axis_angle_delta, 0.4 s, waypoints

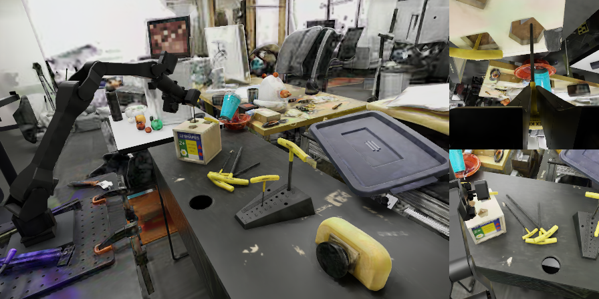R 552 296 212, 69 25 -68, -35 94 -1, 4. Camera 212 -640 464, 41 81 -43, 87 -48 -8

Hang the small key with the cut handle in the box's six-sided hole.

position: 0.1 -0.1 -5.7; rotation: -0.36 0.93 -0.01 3.4; gripper: 0.0
